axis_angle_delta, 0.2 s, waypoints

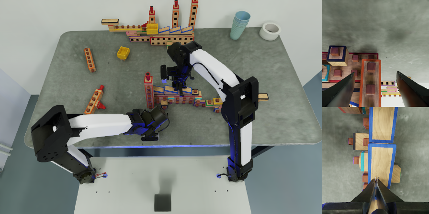R 355 -70 110, 0 16 -99, 100 1 0, 0. L 268 55 71, 73 1 -69, -2 100 -1, 53. Camera -125 -9 823, 48 1 -88, -1 -100 -1

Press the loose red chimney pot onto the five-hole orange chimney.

right position: 0.2 0.0 1.0; rotation: 0.75 -0.15 -0.64 0.8
left position: -1.0 2.0 0.5; rotation: 0.44 0.59 0.68 1.1; gripper: 5.4
